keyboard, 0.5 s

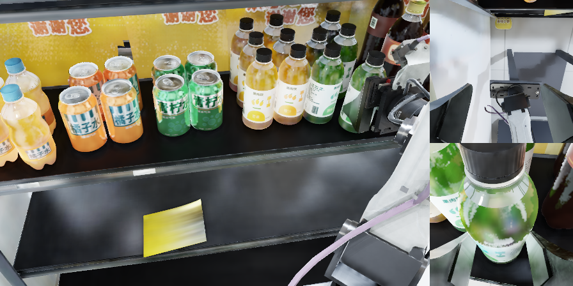R 286 431 564, -31 19 93, 95 4 31, 61. L -359 175 300, -9 89 45, 98 0 18, 87. Camera 486, 0 69 73, 100 0 0

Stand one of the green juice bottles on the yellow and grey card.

R> d1 r7 s1 x42
